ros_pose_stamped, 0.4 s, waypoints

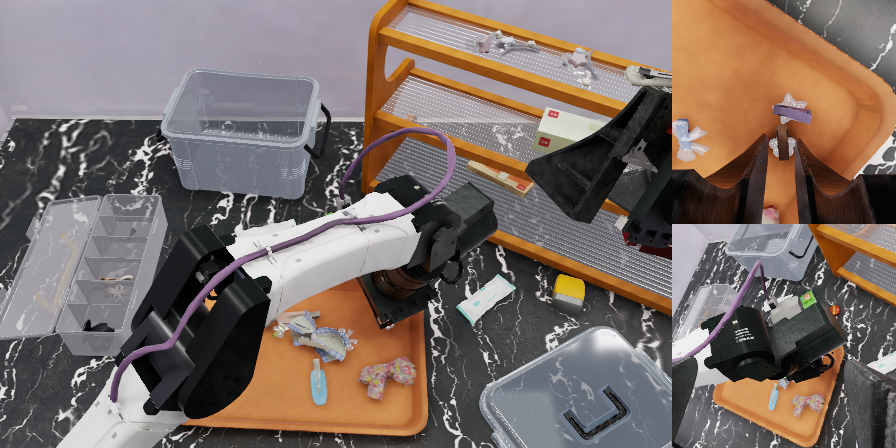R 261 -205 362, 88 43 -21, 28 -82 -49, 92. L 341 -71 20, 38 20 -91, 48 -88 1, 16. Camera -115 -3 734, 65 0 -76, 1 -100 0
right_pose: {position: {x: 0.2614, y: -0.2049, z: 0.3618}, orientation: {x: -0.779, y: 0.030, z: -0.553, w: 0.296}}
right_gripper: {position: 0.0922}
left_pose: {position: {x: 0.3406, y: -0.0708, z: 0.0196}, orientation: {x: -0.946, y: -0.242, z: -0.212, w: 0.049}}
left_gripper: {position: 0.0156}

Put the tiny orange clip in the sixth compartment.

right_pose: {position: {x: 0.2611, y: -0.2046, z: 0.3623}, orientation: {x: -0.778, y: 0.029, z: -0.553, w: 0.296}}
left_pose: {position: {x: 0.3395, y: -0.0645, z: 0.0574}, orientation: {x: -0.948, y: -0.238, z: -0.204, w: 0.056}}
left_gripper: {position: 0.0096}
